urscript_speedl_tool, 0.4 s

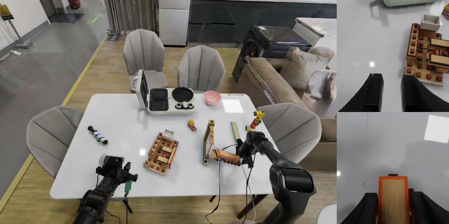R 408 807 427, 6 100 7, 12 6 -99, 31. L -167 648 311, 14 57 81, 98 2 -18, 17. Camera 875, 2 73 69, 100 -2 0

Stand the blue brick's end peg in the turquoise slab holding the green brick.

speedl(in_tool([-0.106, 0.007, 0.006, 0.01, -0.65, 0.26]), a=5) # right
rq_move(203) # right
speedl(in_tool([0.000, 0.000, 0.000, 0.00, 0.00, 0.00]), a=5) # left
rq_move(203) # left
